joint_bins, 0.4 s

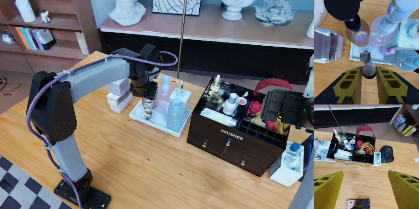R joints -12 73 110 -84 -6 -12, 260 -272 391, 70 -5 -71, 0 -100 7, 93. L joints -14 96 86 -57 -7 -17, 384 153 174, 41 2 -91, 8 -100 1, 25. Camera -110 -101 705, 63 27 -72, 40 -92 0

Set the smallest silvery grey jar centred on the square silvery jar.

128 128 128 128 128 128 255 134 136 137 127 127 130 0
